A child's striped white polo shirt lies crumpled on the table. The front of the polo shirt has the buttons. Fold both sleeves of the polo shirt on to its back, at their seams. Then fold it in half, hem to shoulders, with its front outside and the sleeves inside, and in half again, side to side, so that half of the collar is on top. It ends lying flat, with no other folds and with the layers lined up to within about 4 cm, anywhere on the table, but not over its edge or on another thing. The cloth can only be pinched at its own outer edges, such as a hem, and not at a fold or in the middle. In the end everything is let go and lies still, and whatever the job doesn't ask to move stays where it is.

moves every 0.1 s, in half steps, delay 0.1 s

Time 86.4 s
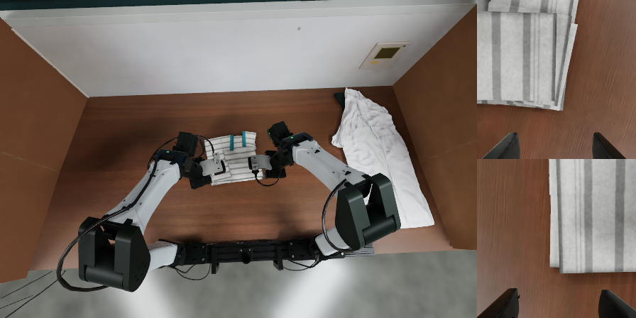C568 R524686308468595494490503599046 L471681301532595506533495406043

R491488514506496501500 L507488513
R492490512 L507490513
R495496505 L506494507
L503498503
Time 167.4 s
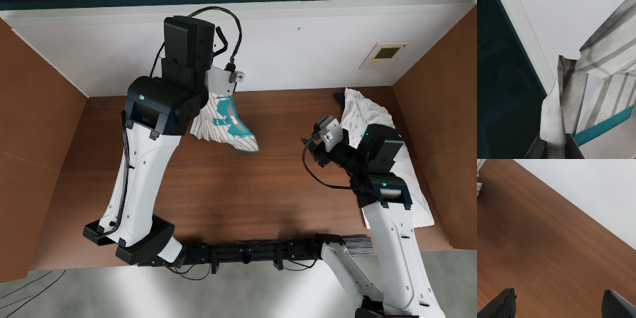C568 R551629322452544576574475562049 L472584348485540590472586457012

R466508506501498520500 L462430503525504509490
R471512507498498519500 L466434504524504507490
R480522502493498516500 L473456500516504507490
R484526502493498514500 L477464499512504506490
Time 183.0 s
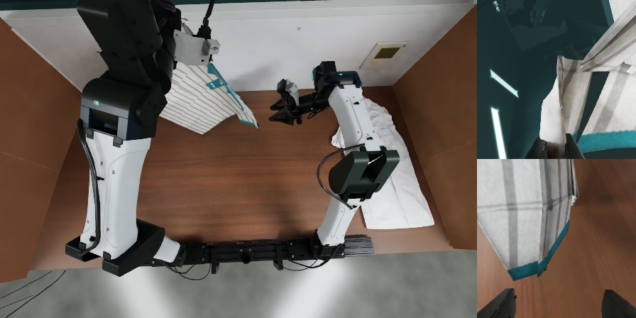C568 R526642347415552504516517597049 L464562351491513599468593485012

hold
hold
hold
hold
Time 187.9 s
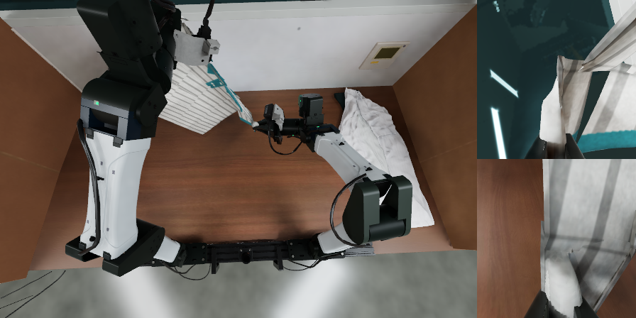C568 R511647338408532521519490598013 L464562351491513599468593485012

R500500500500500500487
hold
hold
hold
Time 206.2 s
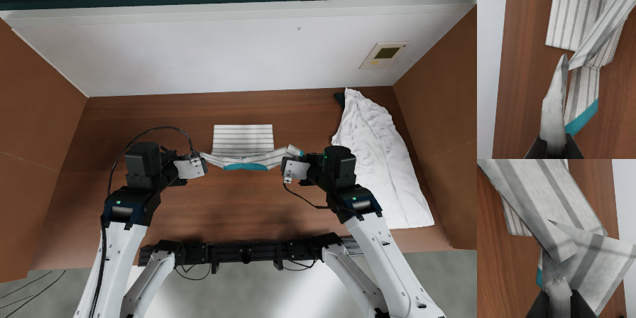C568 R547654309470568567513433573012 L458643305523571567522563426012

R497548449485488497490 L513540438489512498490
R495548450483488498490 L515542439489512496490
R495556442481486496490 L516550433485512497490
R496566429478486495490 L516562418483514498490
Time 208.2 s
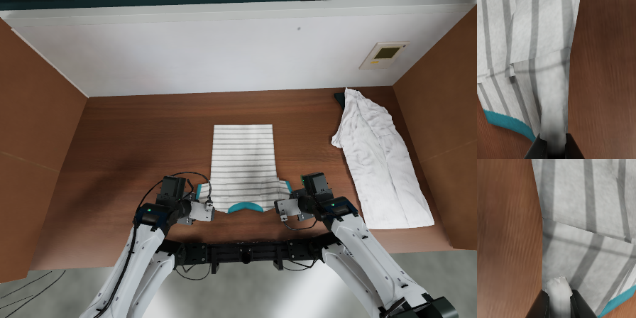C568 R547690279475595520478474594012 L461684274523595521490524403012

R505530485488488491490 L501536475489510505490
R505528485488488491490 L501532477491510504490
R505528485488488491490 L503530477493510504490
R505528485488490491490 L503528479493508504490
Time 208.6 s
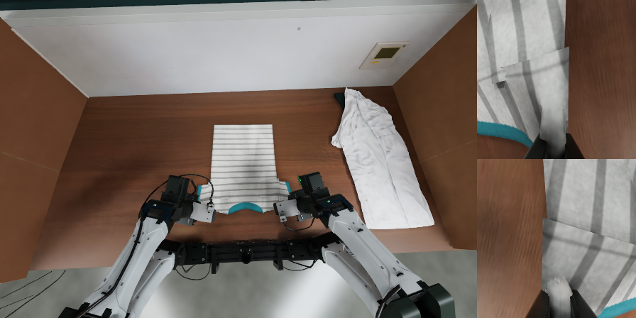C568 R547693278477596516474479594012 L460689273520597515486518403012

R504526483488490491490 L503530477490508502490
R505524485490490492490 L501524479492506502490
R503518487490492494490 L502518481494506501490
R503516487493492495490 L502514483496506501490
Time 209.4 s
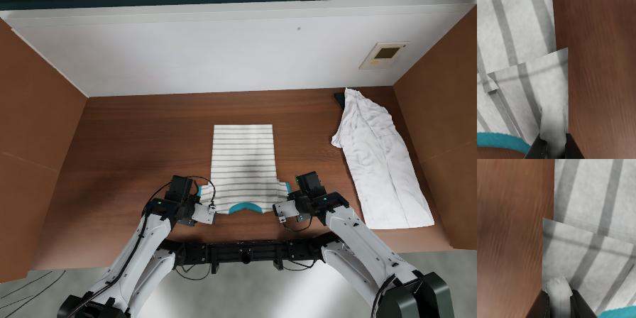C568 R548696276479597511471483594012 L461693271519598510483513402012

R501506494 L501504494
R500504498
hold
hold
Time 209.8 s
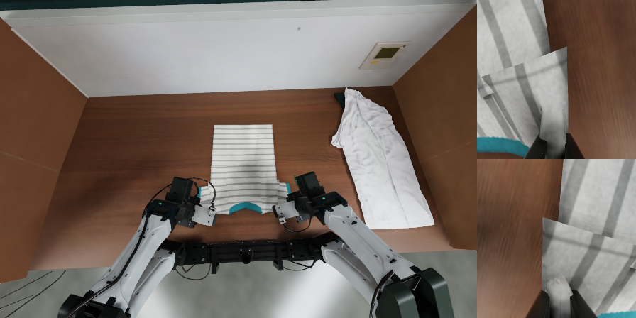C568 R548697276480598509469484594012 L460693270519598509482513403012

hold
hold
hold
R500500500500500500538 L502500500500498498540
R500500500500500500538 L502500500500498498540
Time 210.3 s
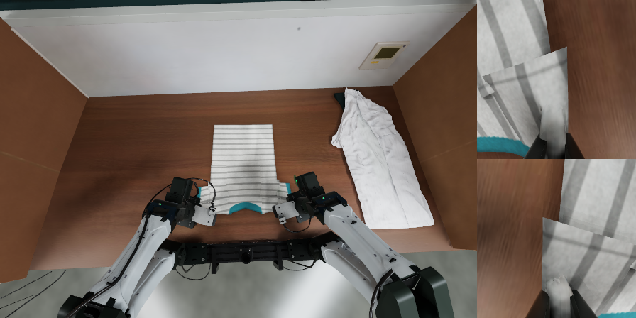C568 R548697276480598509468485594018 L461693270519598510482513403019

R500500500500500500525 L502500500500500498525
hold
hold
hold
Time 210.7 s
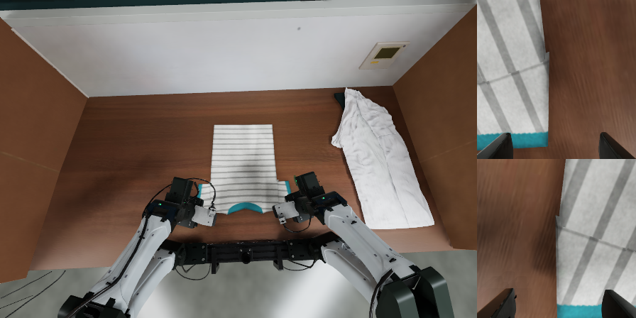C568 R548697276480598509468485594049 L461693270519598509482513403050

hold
hold
hold
hold
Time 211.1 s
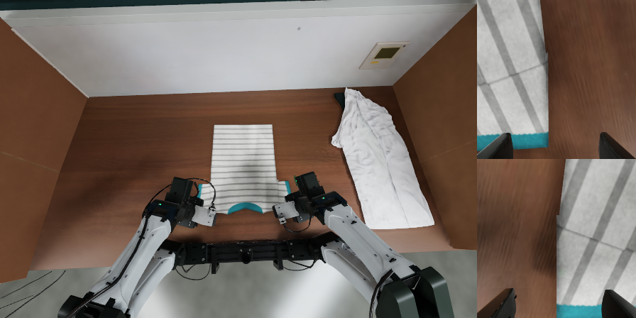C568 R548697276480598509468485594049 L461693270520598509482513403050

hold
R502470510498516498500 L498476511498484500500
R502440518495532497500 L496454519496470501500
R500422535498546498500 L495440534496456501500
R494416555504554501500 L494436546498448502500
R497436548502558502500 L491454543497444505500
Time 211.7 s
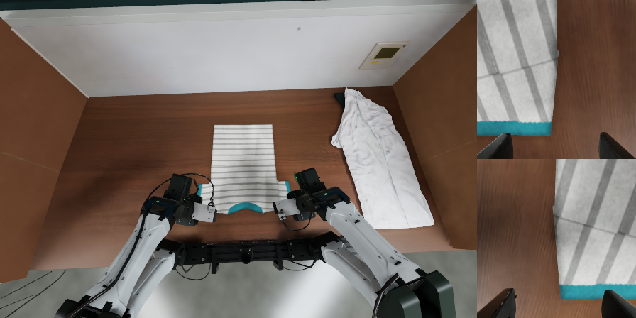C568 R548691276484598506479490597049 L461688272519598509493510401050

R497454542500560500500 L488470538493442506500
R499472533496562499500 L487482534493442506500
R501478531496562499500 L487486534494442508500
R501482531496562499500 L487488532494442508500
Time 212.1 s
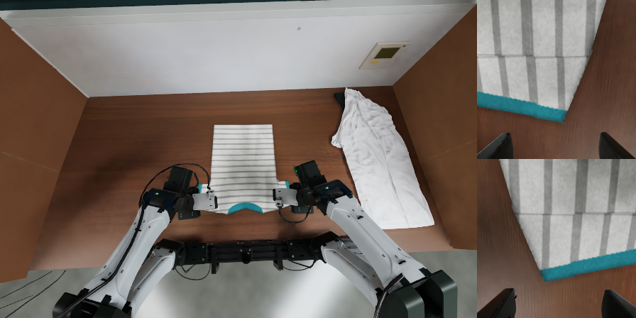C568 R549686281487599509509492599049 L460685276516598509522505403050

R501482533496562499500 L489490533494442508500
R499484533496562499500 L490490535495442507500
R500486535498562498500 L490492537497442507500
R500486535498562498500 L490492539497442507500
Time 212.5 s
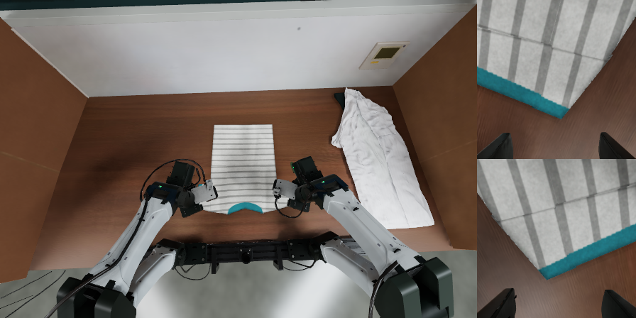C568 R550687283491599506532497595049 L459685278512599506543501410050

R500486535500562498500 L491492541497444507500
R498486537500562500500 L491490543497444507500
R499486539500560500500 L491490543499444506500
R497486542500560500495 L489492543499442506495
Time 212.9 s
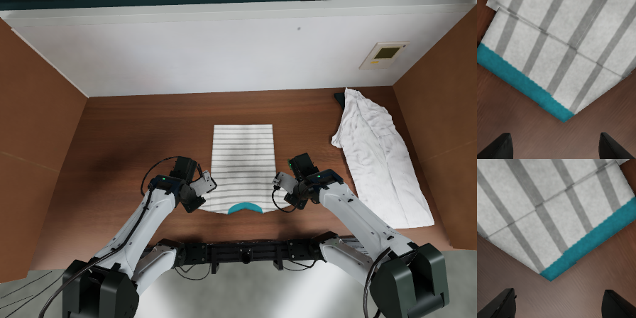C568 R550688285495600503557500582049 L459686282508600504565497424050

R497486542502562500495 L489492541500442508495
R499486541502562498500 L489494541498442509500
R499486541502562498500 L487494544500442508500
R500486543502562498500 L487494542500442508500
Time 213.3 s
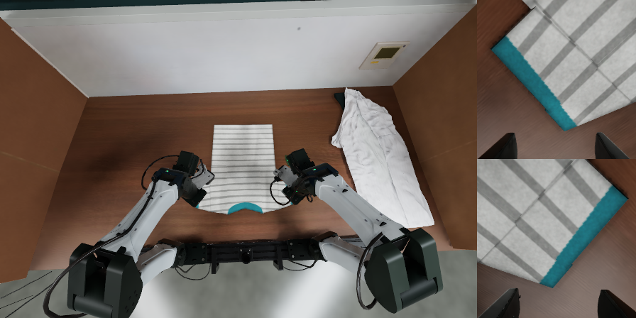C568 R550689287498600501576501565045 L458687285506600501582496443046

R501488541502562498500 L487494542498442509500
R499486533502548500500 L488492536502456508500
R501486531502544500500 L487492534500458508500
R501486533502544500500 L485492532500458508500
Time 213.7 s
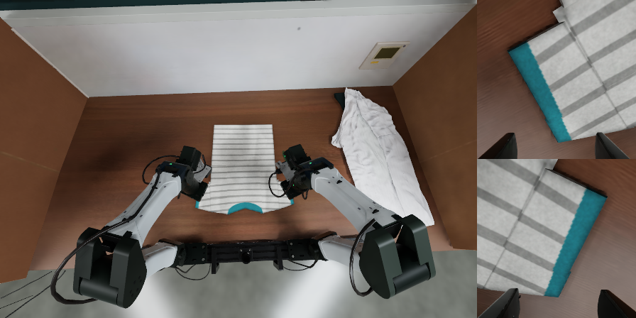C568 R550689290500600499589501545045 L459688288505600499593495462046

R501486533502542500500 L485494532500460508500
R503488532502544498500 L482494531498458509500
R503488532502548498500 L482494531498456509500
R505488530500544498500 L482494531498460509500
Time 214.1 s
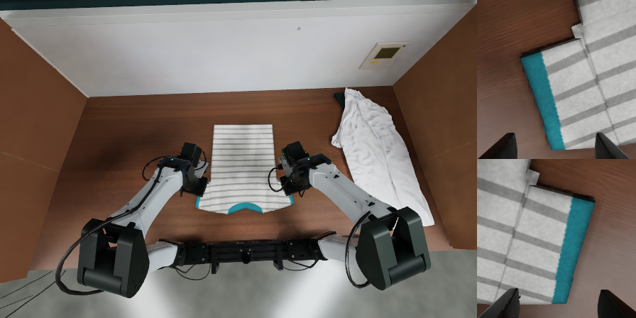C568 R550690292500600497596501529045 L459688291504600498598495479046

R506486525502532498500 L483494522500470508500
R505484523504522499500 L484492518502480508500
R503484522504514499500 L483492516502488508500
R505484521504510499500 L483492516502490508500
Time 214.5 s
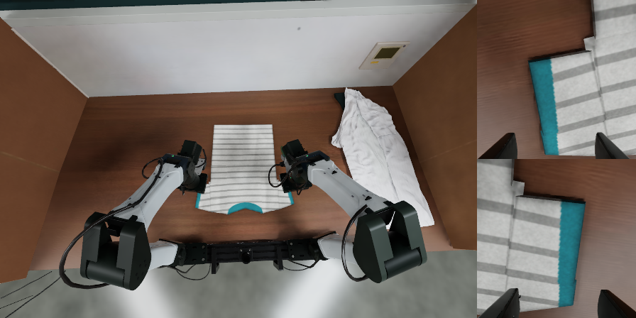C568 R550690293501600496599500517045 L458689292504600497599496490046

R504484520506510499500 L484492518502492508500
R504484520506508499500 L486490518502492508500
R504488516504506499500 L487492513501494506500
R503490512 L491496506
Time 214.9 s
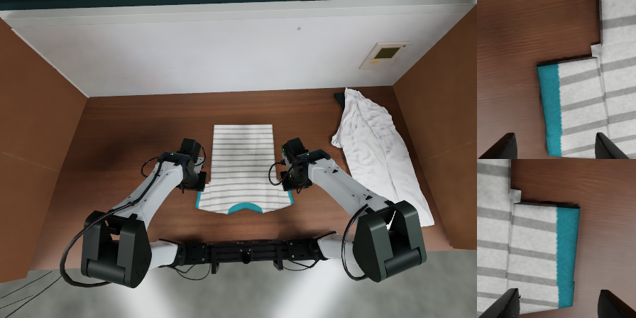C568 R550689294501600497599500514045 L457688294502600498600497493046

R501496506 L495500503
hold
hold
hold
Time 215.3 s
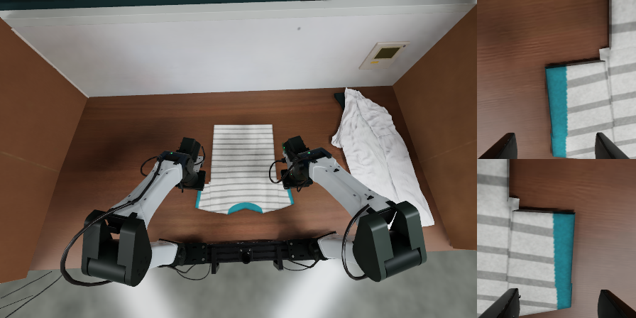C568 R551688295501600498599499513045 L456688295501600498600499494046

hold
R504524499500504500500 L501522494500496500500
R508542498 L500540490500490500500
R510554491498506500500 L500552482498488500500
R513546477493504497500 L498546472494490501500
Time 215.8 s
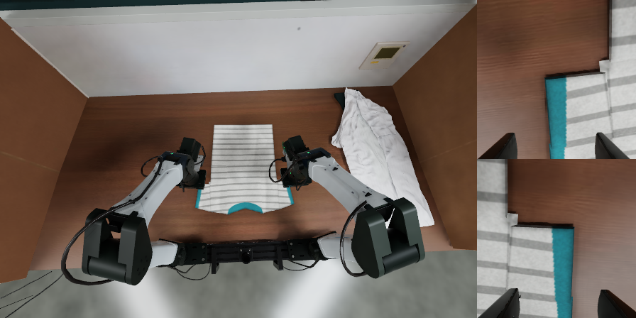C568 R551691298500600500599500511045 L457690296501600500600499497046

R511542477493504497500 L498540472494492501500
R508538482 L499536476496492501500
R510540479496504499500 L499538476494494501500
R511538477494504499500 L498536474494494501500
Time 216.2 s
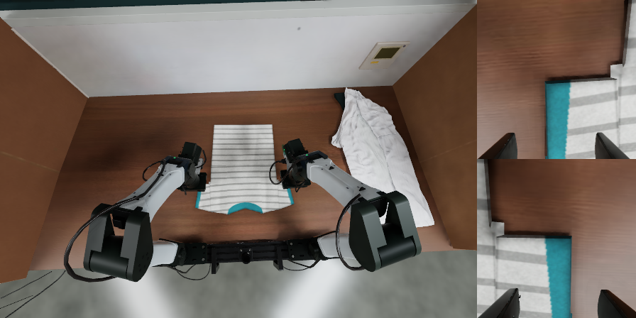C568 R552696297501600499600499509045 L456695294501600500600499502046

R510534479496504499500 L499534476496494501500
R508532480 L499532476496496501500
R508532480 L499530476494496501500
R509532477494502499500 L499530476494496501500
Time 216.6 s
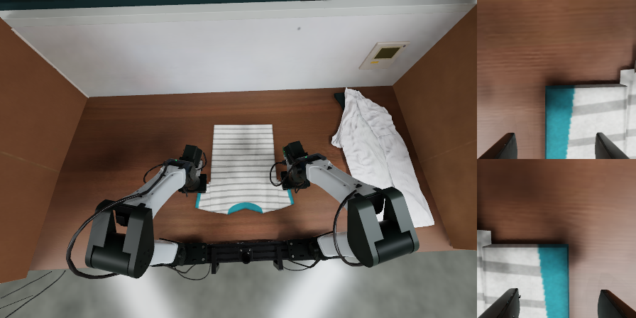C568 R552699297501600500600499507045 L456698294501600500600499505046

R509526477494502499500 L499524478
R505520478 L499520478
R504516481 L499516480
R504516481 L500516482
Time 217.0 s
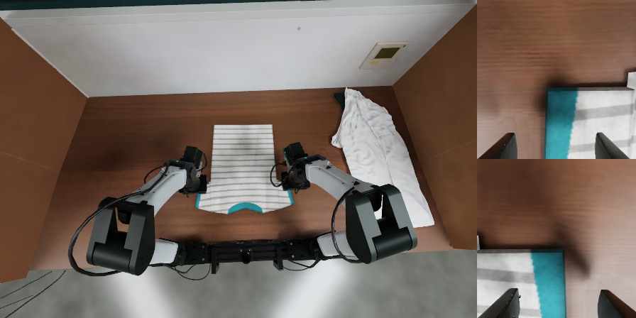C568 R553701297501600499600499506045 L456700293501600499600499507046

R504516481 L500514482
R504516481 L500514482
R502510483 L500510484
R500506492 L500506492
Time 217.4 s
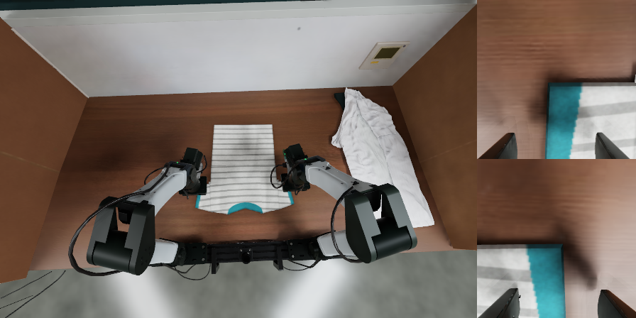C568 R553702295501600497600499506045 L456701292501600498600499507046

R499502496 L501504496
R499502496 L500500500
hold
hold
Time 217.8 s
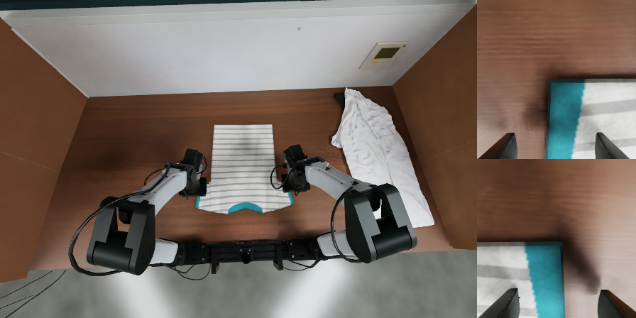C568 R553703295501600497600499506045 L456701291501600498600500507046

hold
R499502496500500500460 L500500500500500500460
R499502496500500500460 L500500500500500500460
R509500496499500494477 L500500500500500500479
R506498501499500496489 L500500500500500500489
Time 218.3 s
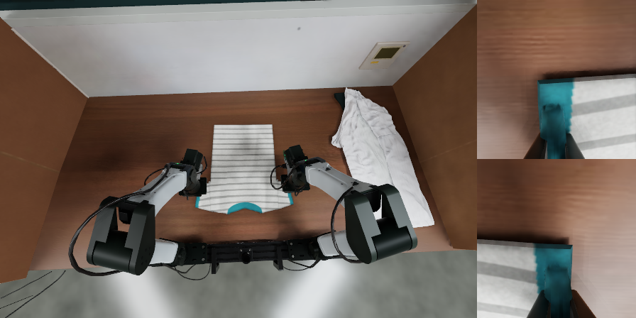C568 R553703294499600497600501506011 L456701291501600498600500507012

R504498501499500496489 L500500500500500500489
R504498501501500496489 L500500500500500500489
R504498501
R504498501
R504498501
R504498501
R504498501
R503498503
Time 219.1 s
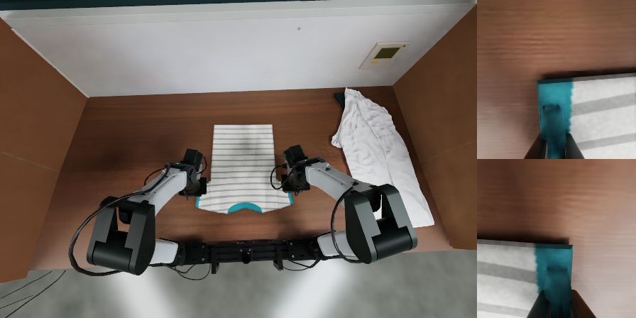C568 R553703294500600497600500505011 L456701291501600498600500507012

R503498503
hold
hold
hold
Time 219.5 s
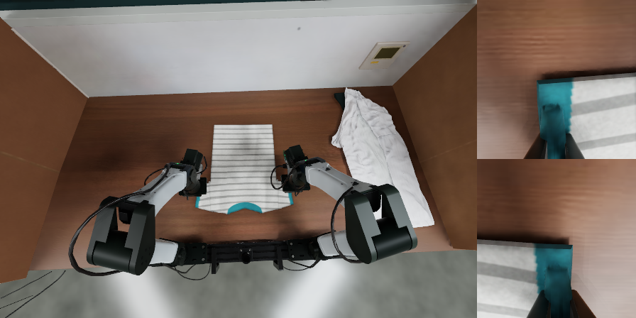C568 R553703294501600497600499505011 L456701291501600498600500507012

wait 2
L500474500498500509490
L500448500498500519490
L505424513500500529490
L514410534509500531490
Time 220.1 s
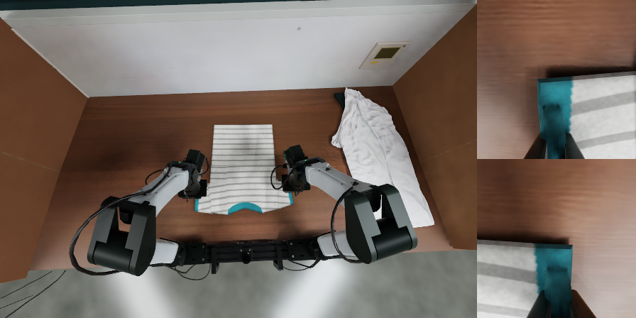C568 R554703294501600497600499505011 L455699287494599490600507506012

L523410538514498534490
L531416536512496536490
L544432533511496539490
L555450533509494541490
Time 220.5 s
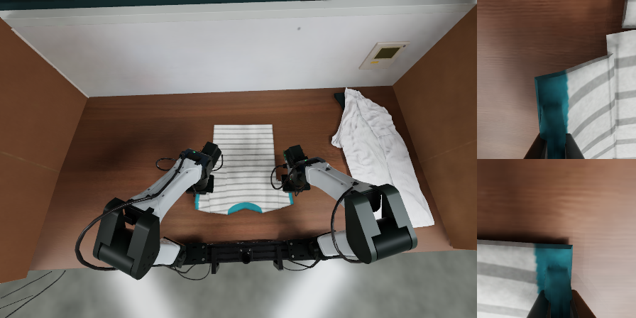C568 R554703294501600497600499505011 L460686289476596490597525502012

L562478531507492541490
L567496532509492539490
L562518529510492537490
L559530524511494532490
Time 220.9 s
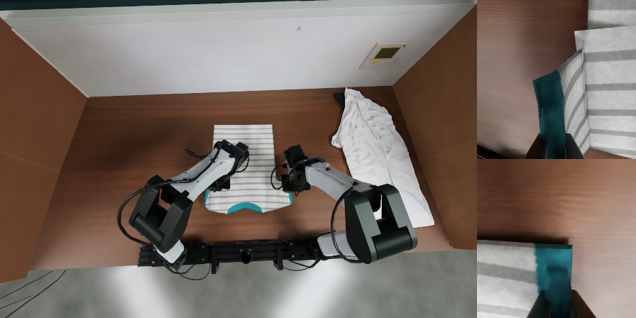C568 R554703294501600497600499505011 L470684292454588488589546499012

L550540521511494530490
L546546520509494529490
L530528516508496519540
L518510514508496508540
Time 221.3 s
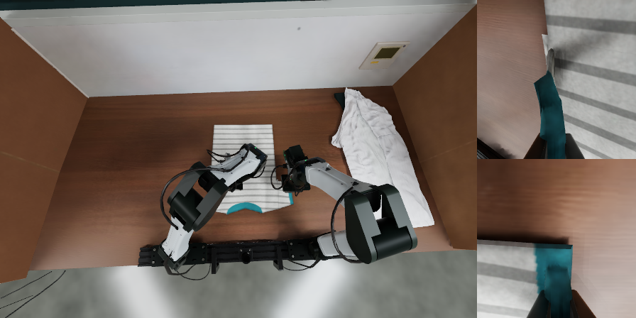C568 R554703294501600498600499505011 L478692293440579487579561500018

L509492512509498502525
L507490513508498500500
L507490511
L506490509
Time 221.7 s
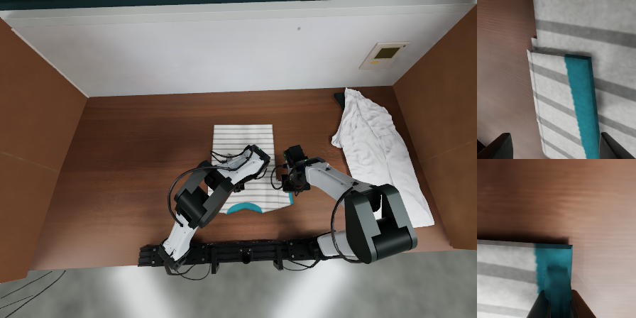C568 R554703294501600498600499505011 L479693294438578488578563502050

L506494507
L503496503
hold
hold
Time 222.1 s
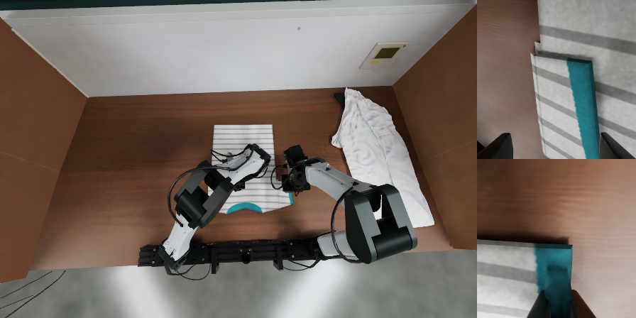C568 R554703294501600498600499505011 L479693295438578489578563504050

R498472500500500492490 L489484507503502485500
R500446500498500482490 L476470514503502469500
R492428508502500475490 L465454516504502456500
R487422515507502470490 L453442519503500450500
